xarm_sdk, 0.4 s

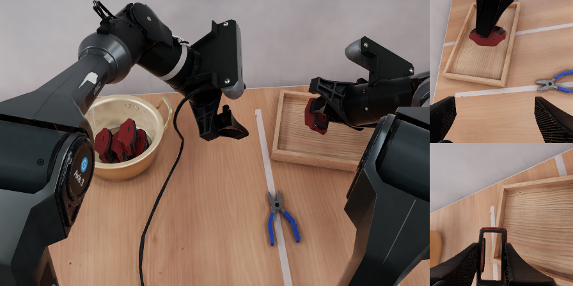R 385 -229 119, 55 43 -72, -7 -83 -55, 29. L 361 -84 155, 7 -64 -76, -99 3 -13, 82. Camera -133 -22 713, 61 -3 -79, -5 -100 0
right.set_servo_cartesian([385.4, -229.4, 118.8, -142.7, -25.2, -22.7])
right.set_gripper_position(246)
left.set_servo_cartesian([360.8, -83.7, 155.0, -170.7, -39.4, -97.9])
left.set_gripper_position(697)

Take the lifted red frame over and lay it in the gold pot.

right.set_servo_cartesian([372.0, -174.3, 132.4, -130.8, -24.6, -23.5])
right.set_gripper_position(188)
left.set_servo_cartesian([358.2, -98.7, 158.9, -169.9, -42.9, -98.8])
left.set_gripper_position(698)
